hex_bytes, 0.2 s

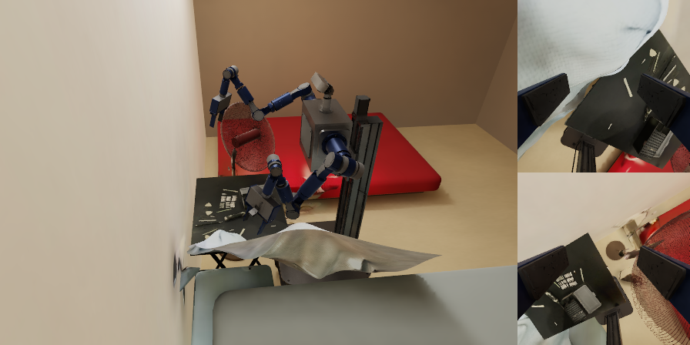R -251 931 1887, -27 96 5, 40 7 91, 86. L -26 1088 1174, -31 95 -2, -67 -20 72, 86. Camera 1277, 0 56 83, 100 0 0

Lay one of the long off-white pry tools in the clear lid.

88D69D8B27DF81572D000800800800800800800000
